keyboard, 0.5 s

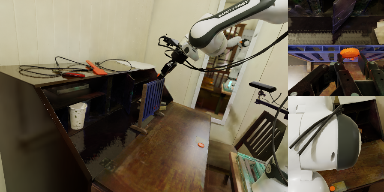R 118 151 794, -44 87 23, 44 -1 90, 30. Camera 430, 5 33 94, 99 -16 0

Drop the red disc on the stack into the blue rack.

> a3 f1 w2 x29
